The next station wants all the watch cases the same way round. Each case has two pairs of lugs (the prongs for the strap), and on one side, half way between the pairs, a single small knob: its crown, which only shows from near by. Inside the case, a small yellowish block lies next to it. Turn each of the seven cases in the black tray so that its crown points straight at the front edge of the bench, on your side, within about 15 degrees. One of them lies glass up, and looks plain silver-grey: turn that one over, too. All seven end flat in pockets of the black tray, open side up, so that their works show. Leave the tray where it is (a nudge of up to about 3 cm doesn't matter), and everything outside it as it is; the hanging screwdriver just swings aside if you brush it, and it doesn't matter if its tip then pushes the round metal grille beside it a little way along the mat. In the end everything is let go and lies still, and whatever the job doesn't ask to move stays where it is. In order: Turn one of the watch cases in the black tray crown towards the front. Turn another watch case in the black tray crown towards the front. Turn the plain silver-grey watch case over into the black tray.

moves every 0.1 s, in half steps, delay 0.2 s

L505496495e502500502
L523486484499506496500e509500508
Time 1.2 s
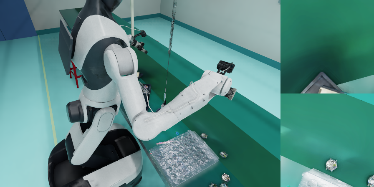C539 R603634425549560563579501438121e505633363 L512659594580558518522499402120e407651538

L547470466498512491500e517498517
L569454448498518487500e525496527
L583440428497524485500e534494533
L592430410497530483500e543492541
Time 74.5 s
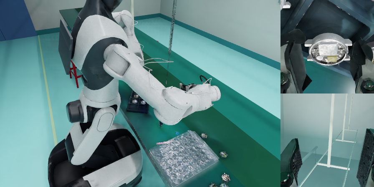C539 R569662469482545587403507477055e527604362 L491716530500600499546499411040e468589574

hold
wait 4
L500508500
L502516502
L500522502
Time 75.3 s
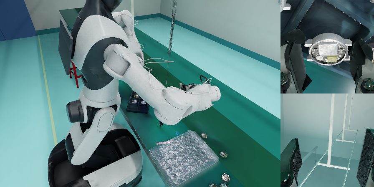C539 R569662469482545587403507477055e527604362 L491716530500600499546499411040e469589573

L498522502
L498516500
L498512500
L498508500502500500514
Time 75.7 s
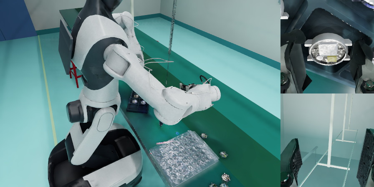C539 R569662469482545587403507477055e527604362 L491720531500600499546499411040e470591572

L498504500
hold
L498502500498500500495
L498502500498500500495
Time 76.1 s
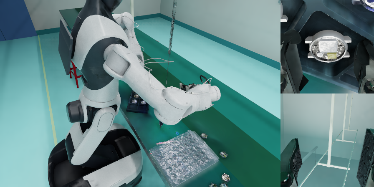C539 R569662469482545587403507477055e527604362 L491721531500600500546500411047e470592572

hold
hold
hold
hold
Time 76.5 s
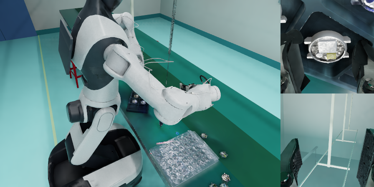C539 R569662469482545587403507477055e527604362 L491721530501600500545499411044e470591572

L498490500
L498480500
L506456499497510493540
L513438498494522487540e490438512
L521418498493526484540
L529406499493526484540
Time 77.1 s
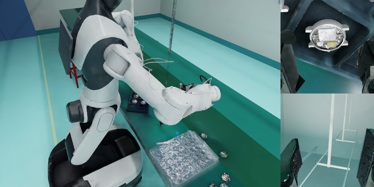C539 R569662469482545587403507477055e527604362 L491715530503600498541497409065e468587574

L541400498493524484534
L548402495493524484519
L554406494493526482506
L556408494493526482500
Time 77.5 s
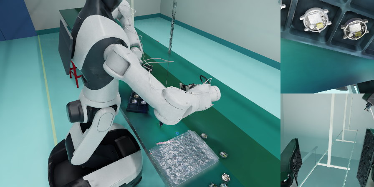C539 R569662469482545587403507477055e527604362 L496698529512599490523488403117e464571576

L558410495493524484500
L562410493493524482500e467454504
L569412493493524482500e469464504
L573412491493524482500
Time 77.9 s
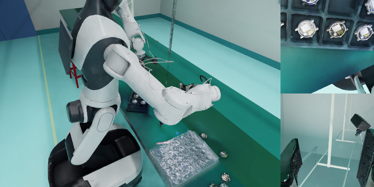C539 R569662469482545587403507477055e527604362 L506680527519596482503481402119e459558575

L575414492494524480500
L575414490494524480500
L560432493493524482500
L550446495493526482500
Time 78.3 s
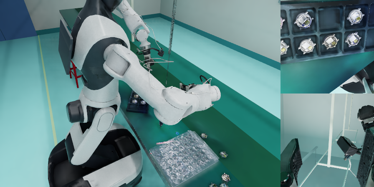C539 R569662469482545587403507477055e527604362 L518664525525593472483476404119e455552575

L525472499496514489500
L512486500
L504494499
L504496499
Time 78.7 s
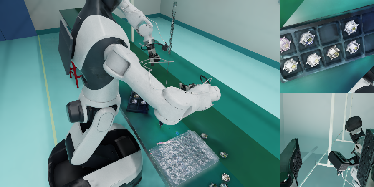C539 R569662469482545587403507477055e527604362 L525656525529589465469475409119e453550575

L504496499
L502496498
L502496500
hold
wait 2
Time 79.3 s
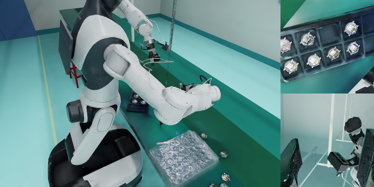C539 R569662469482545587403507477055e527604362 L526656525530589465468475409119e453550575

hold
hold
hold
hold
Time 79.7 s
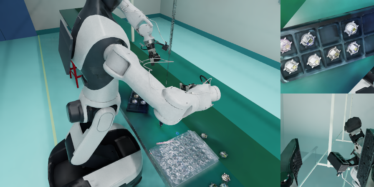C539 R569662469482545587403507477055e527604362 L526656525530589465468475409119e453550575

hold
hold
hold
hold
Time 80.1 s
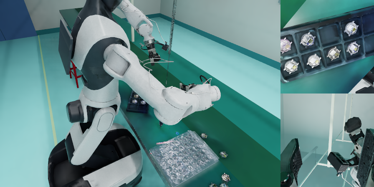C539 R569662469482545587403507477055e527604362 L526656525530589465468475409119e453550575

hold
hold
hold
hold
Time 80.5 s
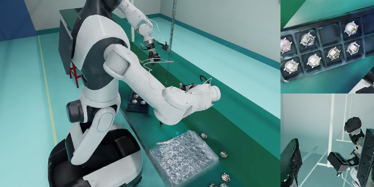C539 R569662469482545587403507477055e527604362 L526656525530589465468475409119e453550575

done
